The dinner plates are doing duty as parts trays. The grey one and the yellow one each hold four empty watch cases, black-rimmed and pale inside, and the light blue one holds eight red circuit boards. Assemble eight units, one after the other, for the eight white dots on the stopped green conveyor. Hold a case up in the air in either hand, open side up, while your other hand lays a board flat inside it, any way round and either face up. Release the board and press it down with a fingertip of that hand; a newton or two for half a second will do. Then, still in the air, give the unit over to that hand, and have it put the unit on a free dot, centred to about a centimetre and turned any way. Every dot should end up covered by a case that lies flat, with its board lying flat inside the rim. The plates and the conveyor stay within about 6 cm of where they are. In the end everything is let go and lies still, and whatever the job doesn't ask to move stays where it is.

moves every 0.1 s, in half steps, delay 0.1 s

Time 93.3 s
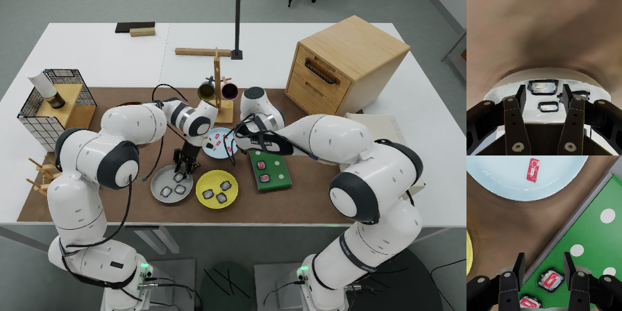C558 R523739406500600500571500571046e581626311 L446756383458577451575499434049e419638334

R469514521498486500500 L502508502
R471514521498486500500 L502508502
R469514519498486500500 L502508502
R473514519498488500500 L502508502
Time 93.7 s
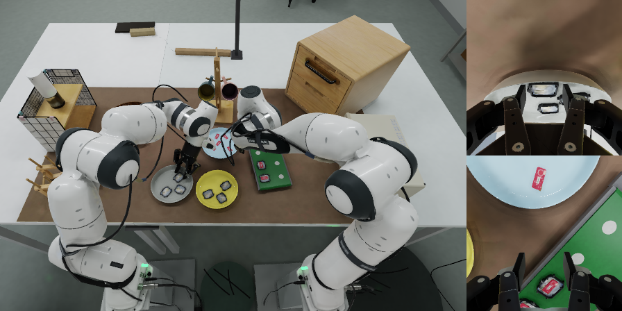C558 R520739408500600500567499575046e580627313 L446757383458577451575499434049e419638334

R478514515498490500500 L502506502
R482514513498492500500 L502504502
R486512512498494502500 L502504500
R488512510498494502500 L500502502
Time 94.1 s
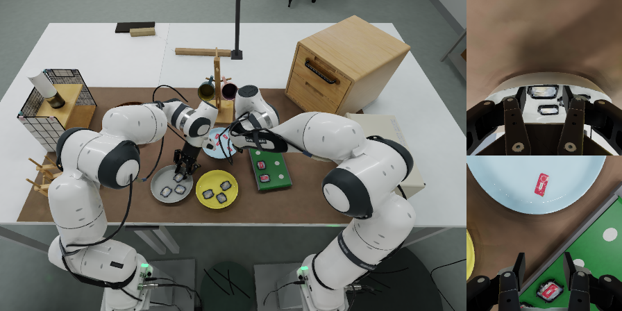C558 R519740409500600500565500576046e579628314 L447758383458577451575499434049e419638334

R488510510498494502500 L500500502
R488510510498494502500
R490510508
R492508506
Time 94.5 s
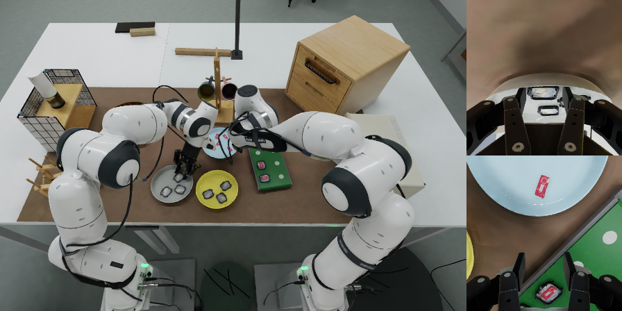C558 R518740409500600500564500577046e578628315 L446758383458577451575499434049e419638335

R494506504
R496502502
hold
hold
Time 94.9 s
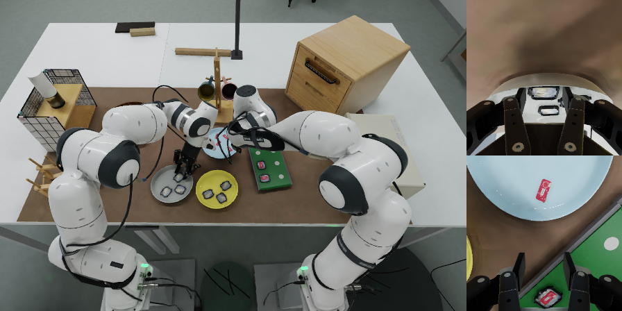C558 R517742410500600499563500578046e577629317 L446758383458577451575499434049e419638335

R500496498
R502498498
R502498496
R502498496
R502498496
R502498496
R502498496
R498498500 L502500500500500500460
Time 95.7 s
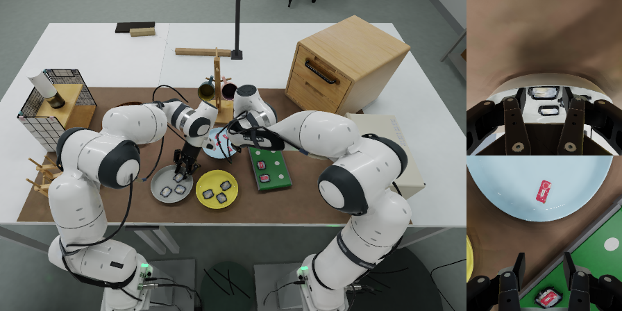C558 R517741410500600499563501577046e577629317 L446758384458577451575500434049e419638335

R494500502 L502500498500500500460
R490500504 L502500498500500500460
R486502508 L500502498500500500463
R482504509 L500488498500500502464
